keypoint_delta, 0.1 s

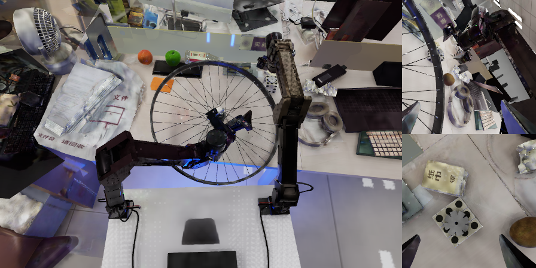R 330 782 726, 30 89 33, 75 -1 -66, 88. L 136 677 434, 57 10 82, 47 -85 -23, 88. Camera 896, -1 88 47, 100 1 0

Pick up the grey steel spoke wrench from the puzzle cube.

R500500499500499501500500501 L509499500499495499504498499
